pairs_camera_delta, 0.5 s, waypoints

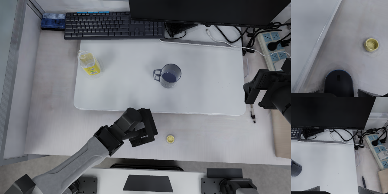R 326 -26 535, 2 -62 78, 100 3 0, 74. L -21 132 778, 59 -1 81, 30 93 -21, 74. Camera 807, 0 -20 -98

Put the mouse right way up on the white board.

R: position x=+0 y=+0 z=+0 | L: position x=+2 y=-3 z=+0 rotation rx=+0.3 ry=+0.0 rz=-1.6
